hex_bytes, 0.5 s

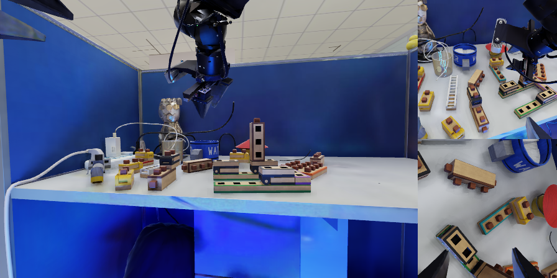R 1 -53 465, -4 74 67, 54 -55 64, 49. L -220 -150 270, 52 17 83, 85 -10 -51, 82. Camera 124, 0 4 100, 100 1 0

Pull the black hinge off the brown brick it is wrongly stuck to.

89165689A76182FB656E7A907C08FE87F4E86912B5
